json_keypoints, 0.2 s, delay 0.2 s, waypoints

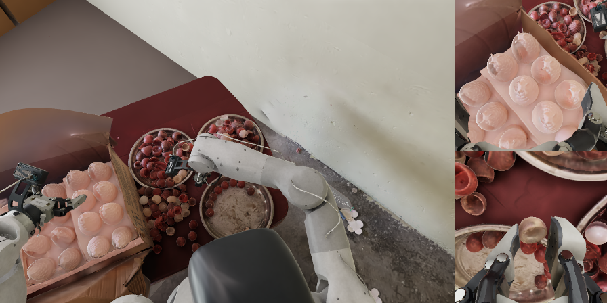R 453 88 64, 4 14 -99, 94 -34 -1, 29. L 360 439 342, 75 -30 -58, -39 -92 -2, 126. Camera 43 17 1169, 42 -3 -91, -9 -100 -1
{"right": {"points": [448.6, 71.3, 182.3, 430.2, 96.6, 63.9, 476.1, 80.0, 63.3]}, "left": {"points": [269.2, 475.1, 411.7, 331.3, 371.2, 340.4, 387.7, 506.1, 342.9]}}

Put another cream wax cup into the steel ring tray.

{"right": {"points": [429.7, 51.4, 190.6, 423.5, 71.8, 72.1, 442.3, 65.2, 71.7]}}
